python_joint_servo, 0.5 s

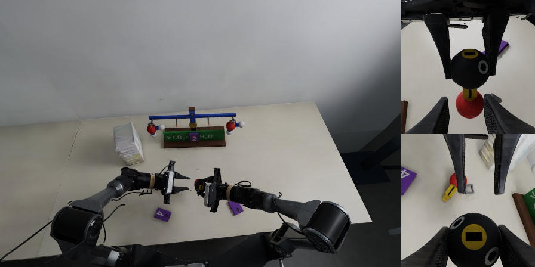R joints 41 80 -23 -41 -25 -5, 217 -31 153, 44 74 -51, 86 -19 47, 46. L joints -19 96 -41 96 -58 -18, 232 27 168, 2 -88 -47, -86 22 -46, 33. Camera -87 -25 983, 56 -3 -83, -9 -100 -3
right.servo_j([0.711, 1.393, -0.404, -0.715, -0.433, -0.079])
right.gripper.move(0.046)
left.servo_j([-0.324, 1.678, -0.710, 1.673, -1.007, -0.314])
left.gripper.move(0.033)

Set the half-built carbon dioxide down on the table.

right.servo_j([0.864, 1.378, -0.517, -0.386, -0.088, -0.635])
right.gripper.move(0.000)
left.servo_j([-0.308, 1.664, -0.719, 1.704, -1.020, -0.358])
left.gripper.move(0.034)
